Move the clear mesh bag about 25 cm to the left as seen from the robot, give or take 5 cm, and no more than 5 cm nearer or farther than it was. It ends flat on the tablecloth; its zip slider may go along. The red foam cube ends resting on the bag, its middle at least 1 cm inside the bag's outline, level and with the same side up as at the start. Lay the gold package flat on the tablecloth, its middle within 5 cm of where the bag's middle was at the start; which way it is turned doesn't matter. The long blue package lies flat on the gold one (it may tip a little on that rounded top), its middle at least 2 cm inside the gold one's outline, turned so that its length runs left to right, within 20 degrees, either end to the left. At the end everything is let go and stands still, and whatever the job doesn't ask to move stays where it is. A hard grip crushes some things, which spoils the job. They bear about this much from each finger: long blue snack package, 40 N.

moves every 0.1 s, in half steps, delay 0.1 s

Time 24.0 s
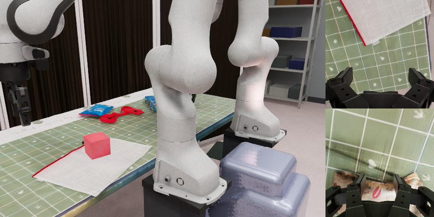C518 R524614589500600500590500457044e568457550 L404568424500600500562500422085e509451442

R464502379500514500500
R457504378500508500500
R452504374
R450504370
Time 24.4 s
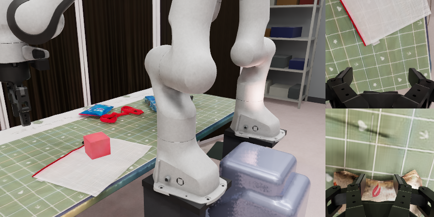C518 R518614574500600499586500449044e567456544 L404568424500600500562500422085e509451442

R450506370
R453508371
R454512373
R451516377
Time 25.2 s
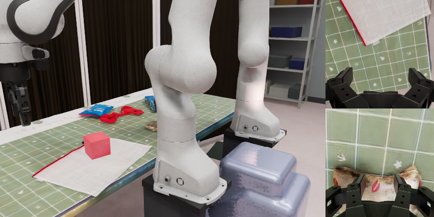C518 R503613541499600500585501448044e562456535 L404568424500600500562500422085e509451442

R432530391
R434530395
R445530412
R456530428
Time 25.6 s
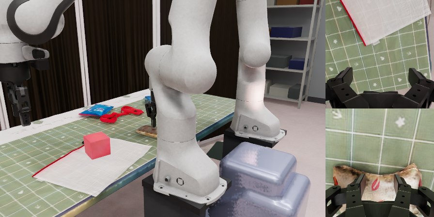C518 R494613527498600499585501448044e558458531 L404568424500600500562500422085e509451442

R474530455
R485530472
R493530483
R495528487
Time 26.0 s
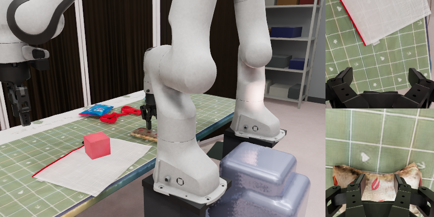C518 R490613521498600499586501448044e555459530 L404568424500600500562500422085e509451442

R495528487
R495528487
R495528487
R495528487
R495528487
R495528487
R495528487
R495528487
R495528487
R495522487503500496528
R495514487503500496528
R495494487503500496527
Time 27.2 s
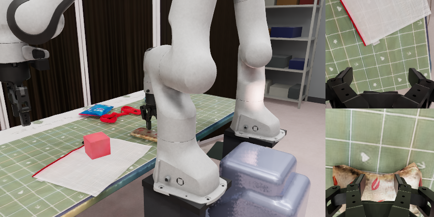C518 R490614521499600499586501448051e555459530 L404568424500600500562500422085e509451442

R495472487503500496515
R493424490
R491378496503498501500
R491350525502490504500
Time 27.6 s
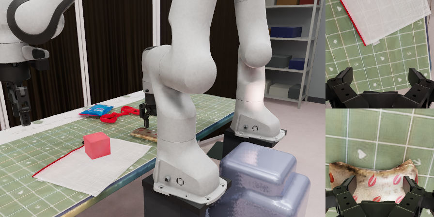C518 R490611519502600499586498448072e558458529 L404568424500600500562500422085e509451442

R493338551503480505500
R497370598503472505500
R500408633503468505500
R500450665502462504500
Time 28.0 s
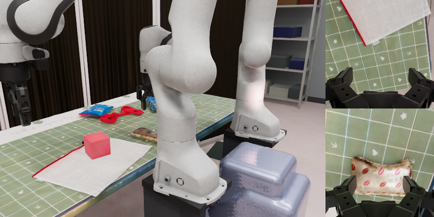C518 R488592526501600499591499458072e574452527 L404568424500600500562500422085e509451442

R500482678501458502500
R498496682502454499500
R492500680504452498500
R483502680504450498500
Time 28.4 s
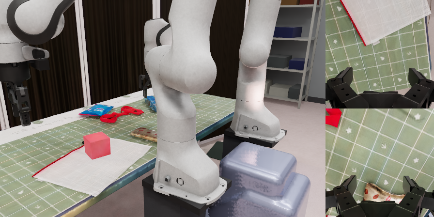C518 R489587552499600498597501478072e579452530 L404568424500600500562500422085e509451442

R478506683504448495500
R476510688504448495500
R476512691506448495500
R477514693506452495500
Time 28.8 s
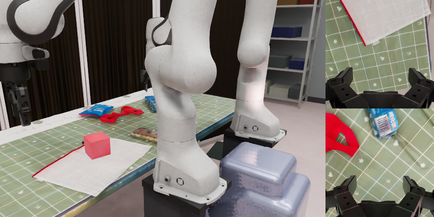C518 R489586578497600498600503503072e574453537 L404568424500600500562500422085e509451442

R477512693506454495500
R478512678503460494500
R477510663503466494500
R478510627502476495500
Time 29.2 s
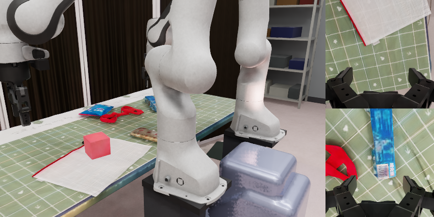C518 R488586605498600499597502525072e566457545 L404568424500600500562500422085e509451442

R478510595503484496500
R480508556501490497500
R484504529501494497500
R487502514
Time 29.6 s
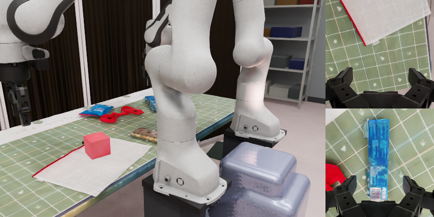C518 R486588618499600500594501533072e560460552 L404568424500600500562500422085e509451442

R490498507
R490498507
R490498507
R490498507
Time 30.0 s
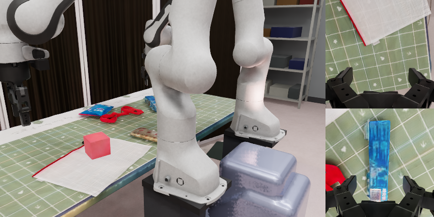C518 R486587618500600499594501534072e559461552 L404568424500600500562500422085e509451442

R494500505
R497504506
R500504504
R502502504
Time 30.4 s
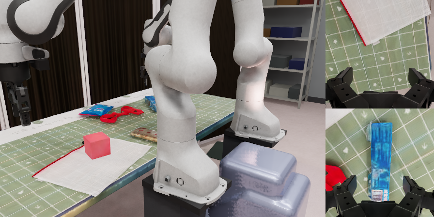C518 R484587619500600500594500534072e559461552 L404568424500600500562500422085e509451442

hold
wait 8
R504520495
R506542495
R508586489500502500500
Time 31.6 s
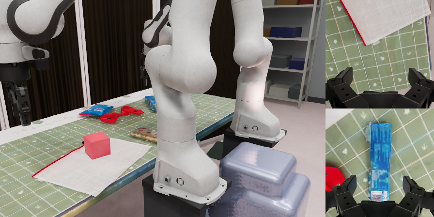C518 R485588619500600500594500534072e558461552 L404568424500600500562500422085e509451442

R509626486
R506640486
R502638486
R497608490
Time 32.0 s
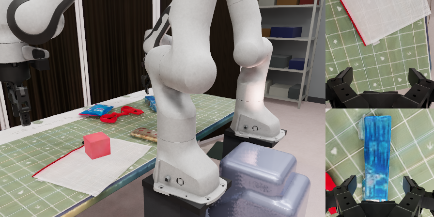C518 R487602618502600500594498534072e553465556 L404568424500600500562500422085e509451442

R493578495500504504500
R491542500501504506500
R489518501499504507500
R488504502499504507500
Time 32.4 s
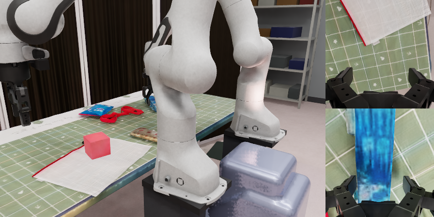C518 R488614617504600500594497535072e547471560 L404568424500600500562500422085e509451442

R488502502499504507500
R488502502499504507500
R489502501499504507500
R491504500501502506500
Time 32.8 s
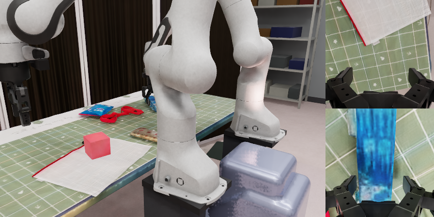C518 R487614617502600500594498534072e547471560 L404568424500600500562500422085e509451442

R496504502
R500504500
R504506498
R505506497
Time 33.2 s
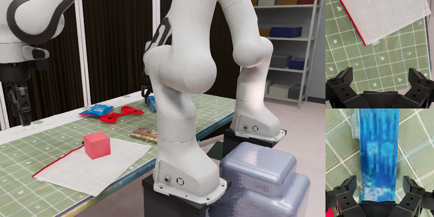C518 R485614617500600500594500533072e547471560 L404568424500600500562500422085e509451442

R504504495
R503502496
hold
hold
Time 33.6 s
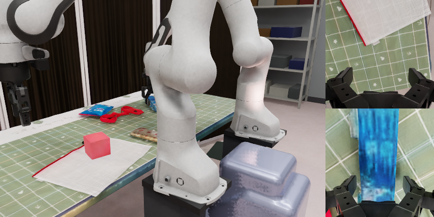C518 R486615617500600500594500533072e547471561 L404568424500600500562500422085e509451442

hold
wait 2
R502498499500500500468
R502498499500500500468
R502498499500500500469
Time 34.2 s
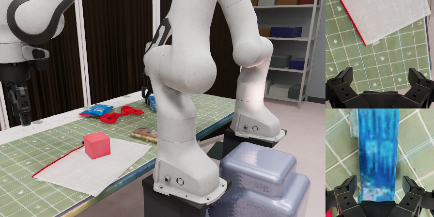C518 R486615617500600500594500533063e547471561 L404568424500600500562500422085e509451442

R502498499500500500484
hold
hold
hold
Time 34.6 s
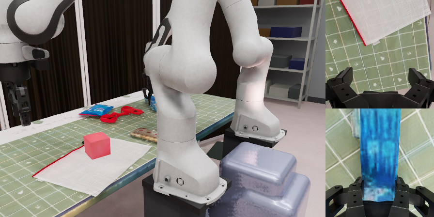C518 R486614617500600500594500533040e547471560 L404568424500600500562500422085e509451442

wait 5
R502484499
R502470499
R501434497
R501400497
R502374478
R505360461
R509382452
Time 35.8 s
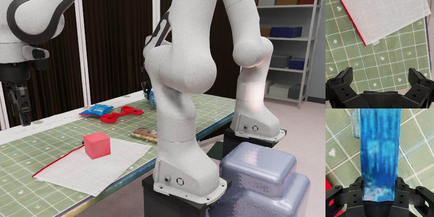C518 R485607617499600500594501533040e550468558 L404568424500600500562500422085e509451442

R513412448
R515450463502504495500
R517478480503504492500
R513492495503504492500
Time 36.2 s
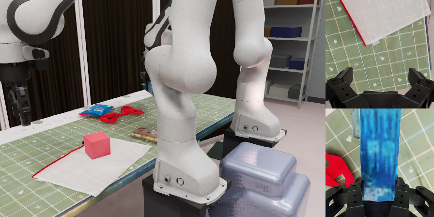C518 R484592610497600499594504534040e559460550 L404568424500600500562500422085e509451442

R511494503503504492500
R507492505503504492500
R506492508503504494500
R504490507503504494500
